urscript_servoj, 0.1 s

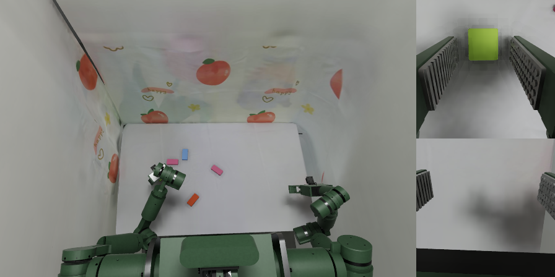R joints 122 -86 72 134 17 -145 -150, 321 -417 129, 31 3 -95, 4 -100 -2, 85. L joints -99 -116 131 -105 34 122 -63, 420 263 38, 21 17 -96, 62 -78 0, 46. Camera 41 21 1271, 43 -1 -90, -3 -100 0
servoj([2.1339, -1.5083, 1.2510, 2.3431, 0.2913, -2.5300, -2.6254]) # right
rq_move(0) # right
servoj([-1.7324, -2.0205, 2.2784, -1.8298, 0.5981, 2.1276, -1.1008]) # left
rq_move(118) # left

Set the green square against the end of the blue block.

servoj([-1.7344, -1.9785, 2.2867, -1.8192, 0.5463, 2.1085, -1.1432]) # left
rq_move(110) # left
